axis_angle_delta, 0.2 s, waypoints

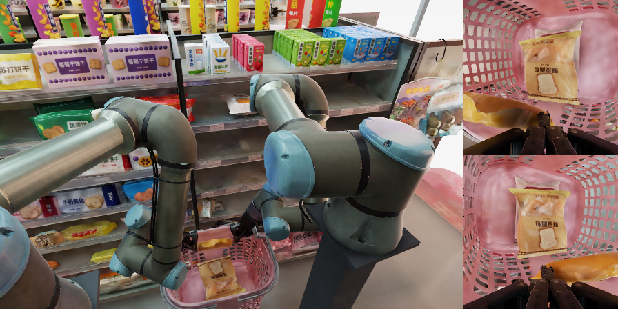R 349 -158 -536, 17 39 -90, 4 91 40, 0. L 367 6 -535, 7 -51 -86, 15 85 -50, 0. Camera -254 84 343, 76 -28 -59, -35 -94 0

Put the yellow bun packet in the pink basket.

right position: -0.1 0.1 -8.3; rotation: 0.26 0.92 0.27 1.2
left position: -0.1 0.1 -8.4; rotation: 0.30 0.93 -0.23 1.7; gripper: 0.0
